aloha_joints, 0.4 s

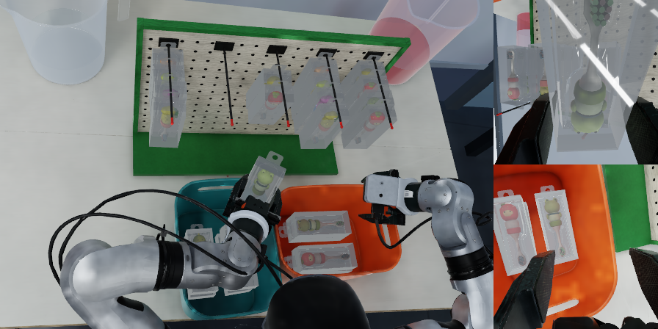R joints -99 -98 72 -5 35 25 78, 285 -217 207, 29 36 -89, 96 -13 26, 60. L joints -127 66 -90 -47 44 4 -60, 284 0 264, 83 -38 -40, 42 91 1, 49. Camera 8 211 978, 39 -24 -89, -7 -97 23
[-2.210, 1.157, -1.579, -0.826, 0.768, 0.065, -1.039, 0.59, -1.731, -1.706, 1.250, -0.088, 0.609, 0.436, 1.359, 0.73]

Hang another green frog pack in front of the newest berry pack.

[-1.967, 0.881, -1.713, -0.766, 1.553, 0.402, -1.360, 0.08, -1.731, -1.706, 1.250, -0.088, 0.609, 0.436, 1.359, 0.72]
